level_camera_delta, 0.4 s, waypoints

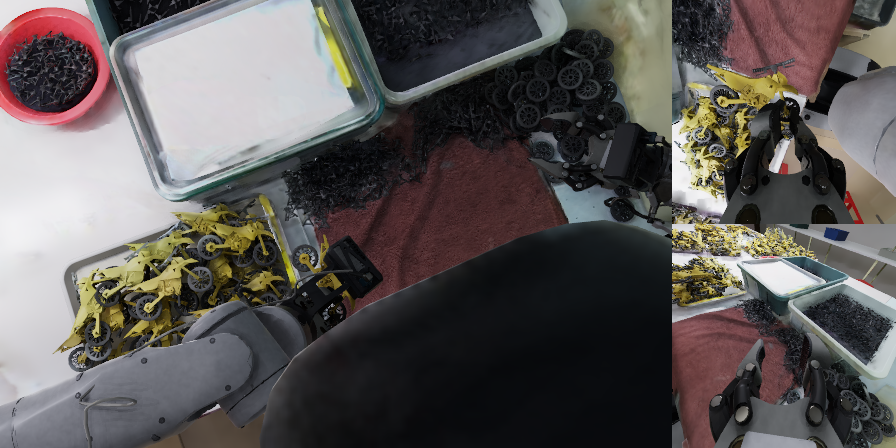R 280 775 234, -93 18 32, 29 -15 94, 51. L -9 798 -1, 33 92 19, 63 -7 -77, 6. Camera 944, 0 99 15, 100 0 0

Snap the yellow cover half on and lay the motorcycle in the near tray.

R500500500500500500501 L368506466501513498494
